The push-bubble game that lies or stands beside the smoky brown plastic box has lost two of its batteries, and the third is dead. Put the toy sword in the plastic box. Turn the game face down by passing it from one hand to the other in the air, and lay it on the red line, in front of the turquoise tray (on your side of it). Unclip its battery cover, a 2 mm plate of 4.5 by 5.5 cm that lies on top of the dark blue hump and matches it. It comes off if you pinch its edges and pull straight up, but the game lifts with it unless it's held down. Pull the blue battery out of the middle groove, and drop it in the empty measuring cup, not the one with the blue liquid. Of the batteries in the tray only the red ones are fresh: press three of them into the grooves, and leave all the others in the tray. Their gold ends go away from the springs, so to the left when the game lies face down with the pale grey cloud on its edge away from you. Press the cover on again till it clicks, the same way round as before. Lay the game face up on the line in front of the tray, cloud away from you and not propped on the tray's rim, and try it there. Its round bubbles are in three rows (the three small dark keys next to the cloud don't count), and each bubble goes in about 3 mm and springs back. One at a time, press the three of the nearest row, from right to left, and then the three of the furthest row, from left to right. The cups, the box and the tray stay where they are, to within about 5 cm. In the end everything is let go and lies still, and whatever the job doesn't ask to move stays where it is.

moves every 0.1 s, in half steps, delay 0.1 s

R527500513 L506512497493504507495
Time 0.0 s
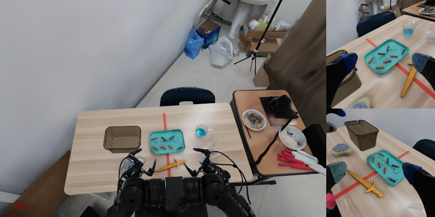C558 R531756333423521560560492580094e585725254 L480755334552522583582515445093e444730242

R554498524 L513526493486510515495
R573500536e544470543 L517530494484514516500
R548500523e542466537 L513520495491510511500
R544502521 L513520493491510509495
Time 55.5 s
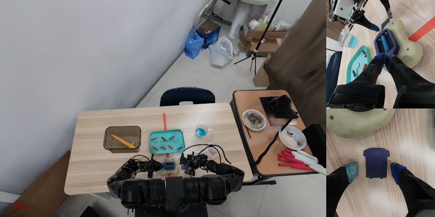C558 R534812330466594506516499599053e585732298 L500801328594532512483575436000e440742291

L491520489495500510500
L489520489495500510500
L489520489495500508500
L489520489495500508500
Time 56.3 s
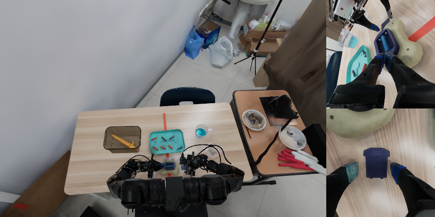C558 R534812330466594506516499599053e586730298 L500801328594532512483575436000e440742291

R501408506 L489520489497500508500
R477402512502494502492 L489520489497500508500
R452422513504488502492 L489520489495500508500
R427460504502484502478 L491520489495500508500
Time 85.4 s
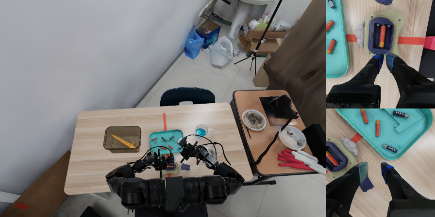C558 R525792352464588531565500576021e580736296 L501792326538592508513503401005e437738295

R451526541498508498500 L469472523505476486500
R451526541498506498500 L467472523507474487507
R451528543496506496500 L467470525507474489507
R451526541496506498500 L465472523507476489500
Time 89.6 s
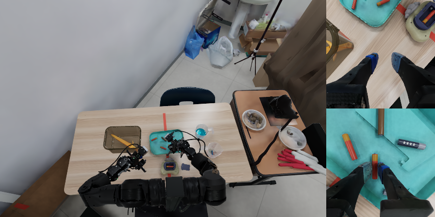C558 R509811367467589531568500574009e556742310 L471781335539584538568501426023e418717278

R498502496498500500491
R498504496498500498491
R498502496500500500491
R500476496
R505454494498502500491
R504460504
R501480510
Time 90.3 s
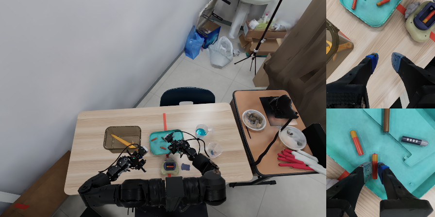C558 R509807364467590529567500574009e558742309 L471781335539584538568501426023e418717278

R503494506
R503496506
R503494506
R503494506
R504496504
R502498502
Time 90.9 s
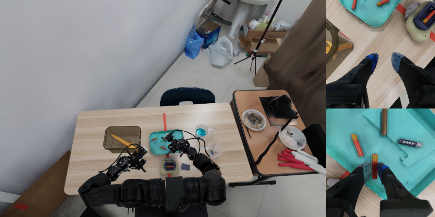C558 R509806365467590529568500574009e559742309 L471781335539584538568501426023e418717278

hold
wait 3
R500474496500498500491
R501446492500494500491
R496450477502482502491
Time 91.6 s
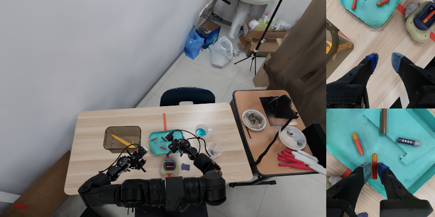C558 R510802364468590528567500575009e561741309 L471781335539584538568501426023e418717278

R494470461500470502491
R497488449500464500491
R498496443500462500491
R496500439500460500491
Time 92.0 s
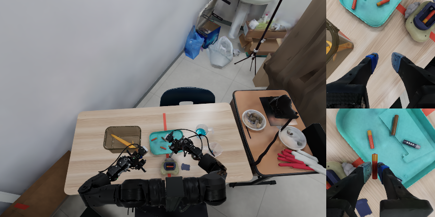C558 R510797357462590522549500587009e567740307 L471781335539584538568501426023e418717278

R496498441500460500491
R498498439500460500491
R500498442500460500491
R500500442500460500491
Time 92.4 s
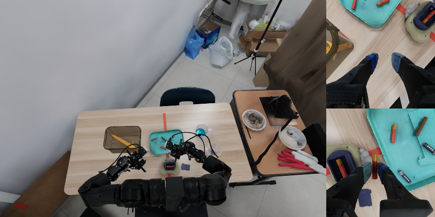C558 R510796346457590511524500597009e572738305 L471781335539584538568501426023e418717278

R498498445500464500491
R498500462500476500491
R497502470500482500491
R497504470500482500491e512482515
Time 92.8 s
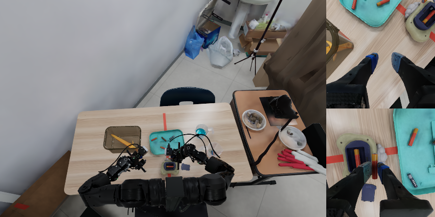C558 R510795339456590503506499600009e575736305 L471781335539584538568501426023e418717278

R497506468500482500491e514478518
R500504480500486500491
R495506491500494500491
R493510493
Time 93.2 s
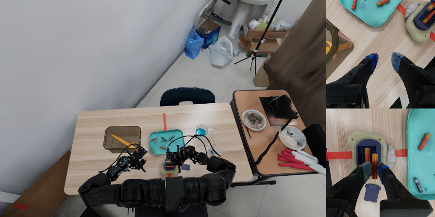C558 R510796334456590499497500600009e577734307 L471781335539584538568501426023e418717278

R493514493
R489516491
R489516491
R491512491
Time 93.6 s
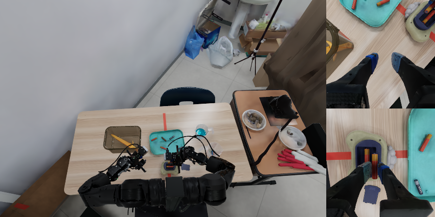C558 R509798334456590499497499600009e576735307 L471781335539584538568501426023e418717278

R495506493
R496504496
R494504495
R496504496
R496504496
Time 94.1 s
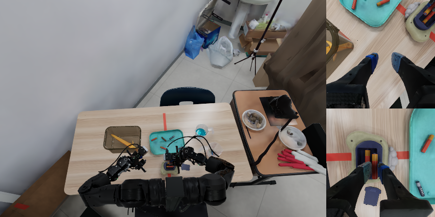C558 R509799333456590499497500600009e575735307 L471781335539584538568501426023e418717278

R496502496
R496502496
hold
hold
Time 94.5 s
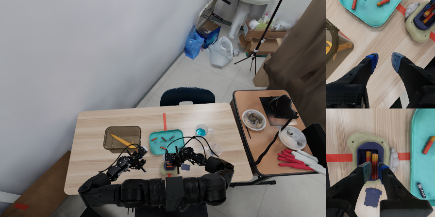C558 R508799333456590498496500600009e575736307 L471781335539584538568501426023e418717278

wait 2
R496506500500502500491
R494512497
R494514495500502502491
R498508498
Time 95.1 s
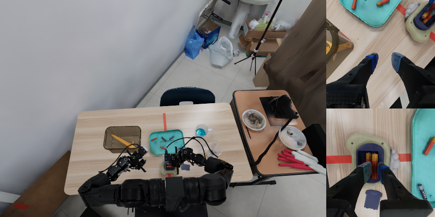C558 R507801333455589499497500600009e574736306 L471781335539584538568501426023e418717278

hold
R500500500500500500514
R500500500500500500507
R500500500500500500505
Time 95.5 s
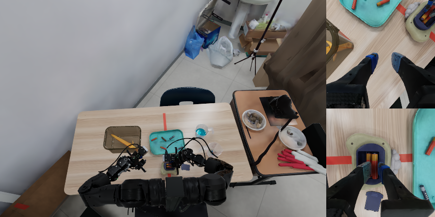C558 R507801332455589499497500600018e574737306 L471781335539584538568501426023e418717278

hold
hold
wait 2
R500488504
R501476506500502500500
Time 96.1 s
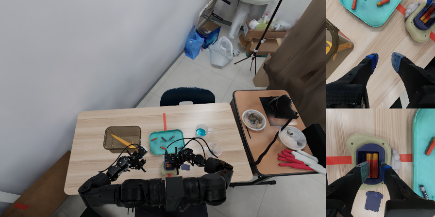C558 R508801332455589499498500600017e574736306 L471781335539584538568501426023e418717278

R501480506
R505490509
R507498507
R506498505
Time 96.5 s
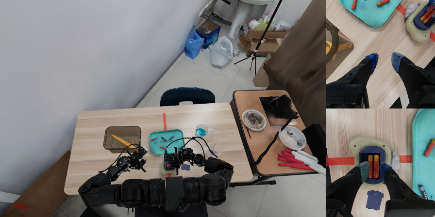C558 R507799332455589498498501600017e575736306 L471781335539584538568501426023e418717278

R506498505
R506498505
R504498504
hold
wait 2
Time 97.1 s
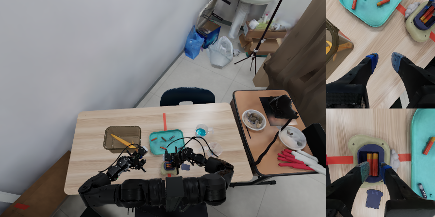C558 R507799333455589499498500600017e575736306 L471781335539584538568501426023e418717278

hold
R500500500500500498483
R500500500500500500483
R498498500500500500494
hold
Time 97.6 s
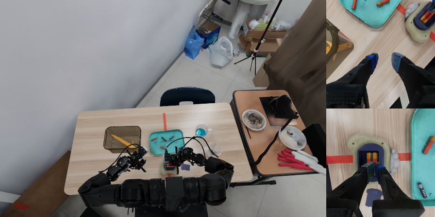C558 R508799333456590499498500600000e575736307 L471781335539584538568501426023e418717278

hold
hold
R501506494495496487500
R501512490491494475500
R491512491493494485500
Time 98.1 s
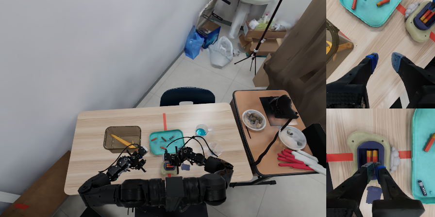C558 R508799332463593496497503600000e574736307 L471781335539584538568501426023e418717278

R495516491
R503514494
R509512495
R511512495
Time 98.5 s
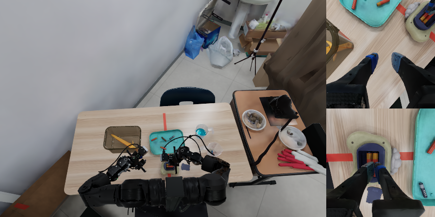C558 R507800332465593496497503600000e571737309 L471781335539584538568501426023e418717278

R511512493
R515512493
R517514494
R517514494
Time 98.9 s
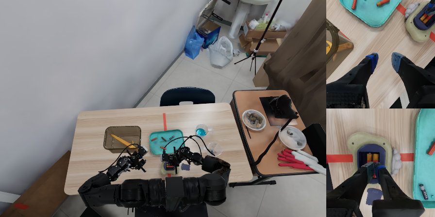C558 R507801332463593496496503600000e572737309 L471781335539584538568501426023e418717278

R515514493499500494500
R515514493499500494500
R515514493499500494500
R515514493499500494500
R515514492499500494500
R515512492499500494500
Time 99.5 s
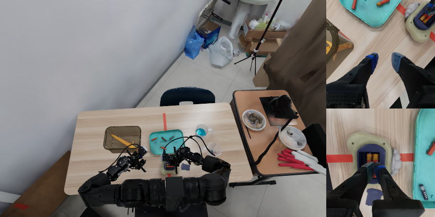C558 R507801332462593496497503600000e572737308 L471781335539584538568501426023e418717278

R513512491499500494500
R513510493
R513510491
R513510491
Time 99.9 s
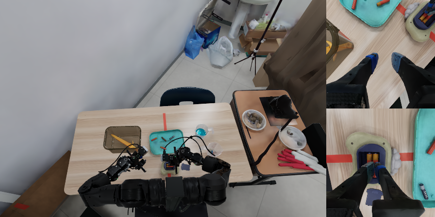C558 R507801332463593497497502600000e572737308 L471781335539584538568501426023e418717278

R513510491
R513510491
R511510491
R513510491
R513510491
R513510491
R513510491
R510476497
R508444503500502496500
R490452537504512504514
R458468570507522515508
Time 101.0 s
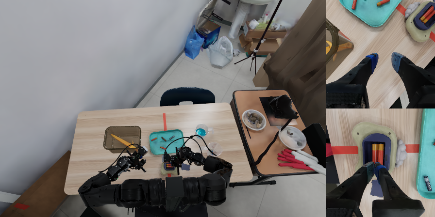C558 R511797332468595496499504600003e573736309 L471781335539584538568501426023e418717278

R461486562505520513505
R462492560505520513504
R462496570507524513506
R462496576507526511500
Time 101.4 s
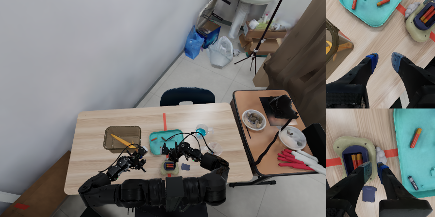C558 R506798344464593503514502599012e568736312 L471781335539584538568501426023e418717278

R462496572507524511508
R463494567507522511508
R466492559507518511505
R471490551505516511500
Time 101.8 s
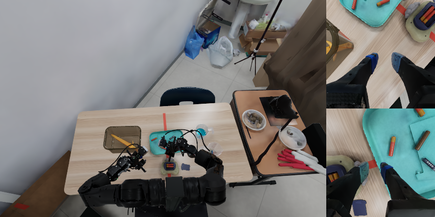C558 R502800355462592511529500596019e561737315 L471781335539584538568501426023e418717278

R476488536503510508500
R477494526503506508500
R478498522505504509500
R478500520503504508500
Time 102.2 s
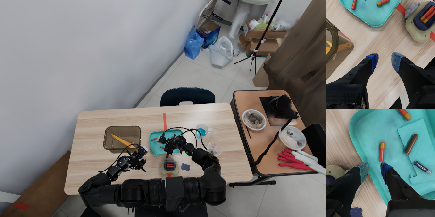C558 R500802360462591514534500594020e557737316 L471781335539584538568501426023e418717278

R480498518503504506500
R480496518503504506500
R478496518503502508500
R478498518503502506500
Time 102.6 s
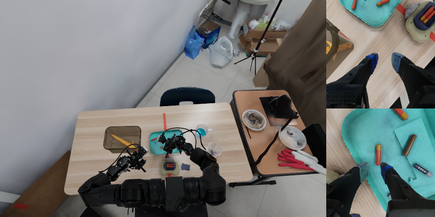C558 R500805362461591516538500593020e555737317 L471781335539584538568501426023e418717278

R480496516503502506500
R479490510503500506500
R481486508503500506500
R481484508503500506500
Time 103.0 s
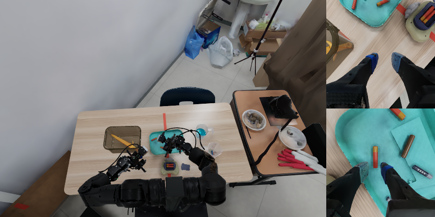C558 R500806363462591516539500592020e553737317 L471781335539584538568501426023e418717278

R481484508503500506500
R481484508503498506500
R485486507503498506500
R489492505
R496496502
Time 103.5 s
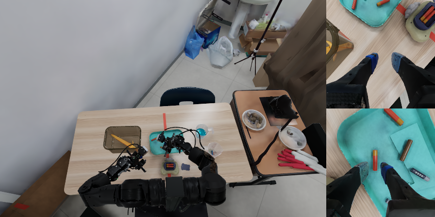C558 R498804364460590517538499592020e553737317 L471781335539584538568501426023e418717278

hold
hold
R498520498
R496538496498500500500
R501534492
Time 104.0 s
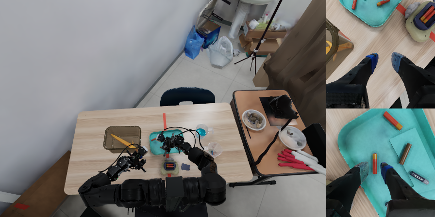C558 R496807364458589518538499592020e551737317 L471781335539584538568501426023e418717278

R502526496
R502522500
R502518500
R504512502502500498500
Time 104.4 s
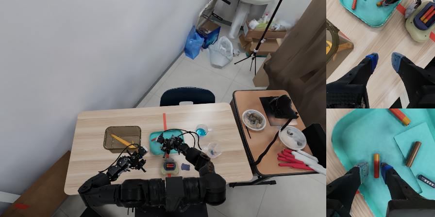C558 R496811363459589517539500592020e547737318 L471781335539584538568501426023e418717278

R504506502
R502504498
R502502498500500498480
R502502498500500498480
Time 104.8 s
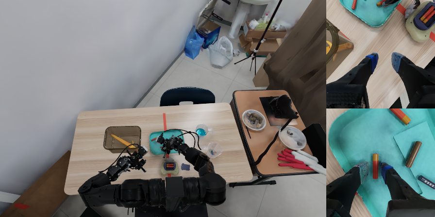C558 R496811364459589518538499592009e547737318 L471781335539584538568501426023e418717278

R502502500500500498491
R502502498498500498491
R502502498498500500491
R502478498
R504454498500504500491
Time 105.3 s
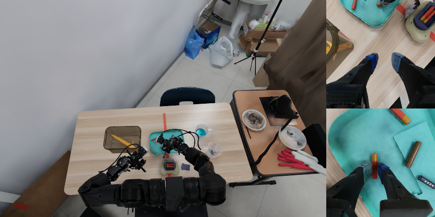C558 R497811363460590517537500593009e548737318 L471781335539584538568501426023e418717278

R502460502
R498482502
hold
hold
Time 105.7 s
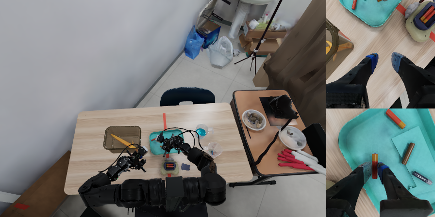C558 R496806363460590518538499592009e552737317 L471781335539584538568501426023e418717278

hold
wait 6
R502474496500498500491
R503446492
R509448469500486502491
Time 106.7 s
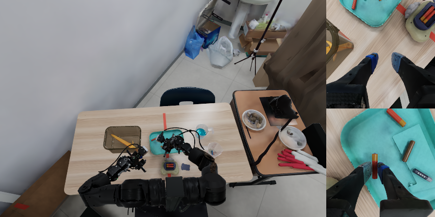C558 R498801362460590517539500592009e555738316 L471781335539584538568501426023e418717278

R514468445502476502491
R518490448500482500491
R516496443500482500491
R517494435500476500491
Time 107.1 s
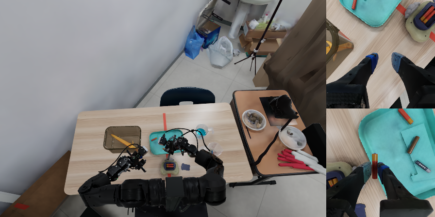C558 R501796354457589513528499596009e564737313 L471781335539584538568501426023e418717278

R523498432498476498491
R523498432500476500491
R521496432500476500491
R521496436500478500491
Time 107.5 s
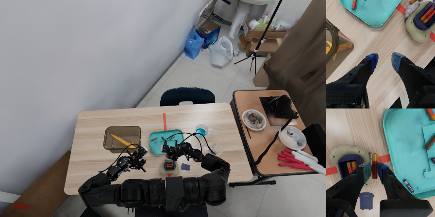C558 R506796340456590506513500599009e572736309 L471781335539584538568501426023e418717278

R510496463502486500491
R507500469502488500491
R506502466500488502491
R508504463498488500491
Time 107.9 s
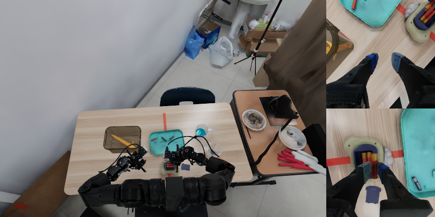C558 R509795333456590502504499600009e577735306 L471781335539584538568501426023e418717278

R507504471500490500491
R504502476500492500491
R502502484
R497506492
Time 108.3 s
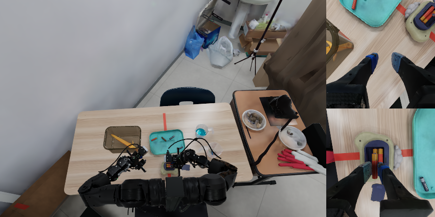C558 R510795329456590500500500600009e578735304 L471781335539584538568501426023e418717278

R495512493
R491516491
R489516493
R489512493
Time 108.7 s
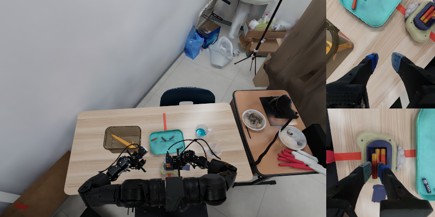C558 R509797328456590500498500600009e578735304 L471781335539584538568501426023e418717278

R492508495
R494504495
R494502497
R494502497
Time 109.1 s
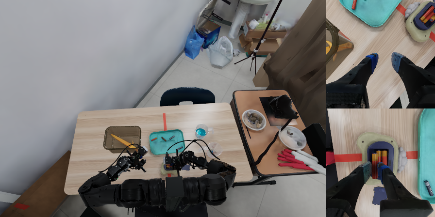C558 R509798328456590500498500600009e577736304 L471781335539584538568501426023e418717278

R494502497
R496502498
hold
hold
hold
